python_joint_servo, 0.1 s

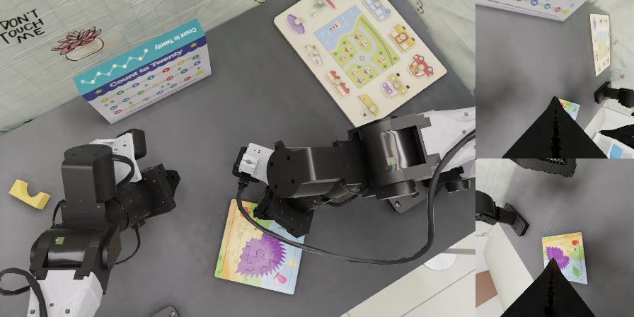R joints 70 72 46 -28 -10 40, 86 8 132, 4 60 -80, 56 -68 -48, 0. L joints -30 70 38 -26 27 -27, 209 99 105, 17 -63 -76, -26 -77 58, 0. Camera 66 62 801, 17 -10 -98, -50 -86 0
right.servo_j([1.218, 1.258, 0.804, -0.483, -0.169, 0.690])
right.gripper.move(0.000)
left.servo_j([-0.519, 1.227, 0.658, -0.452, 0.476, -0.463])
left.gripper.move(0.000)

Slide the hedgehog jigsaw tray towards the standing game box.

right.servo_j([1.362, 1.177, 0.778, -0.442, -0.006, 0.953])
left.servo_j([-0.603, 1.265, 0.751, -0.493, 0.474, -0.426])
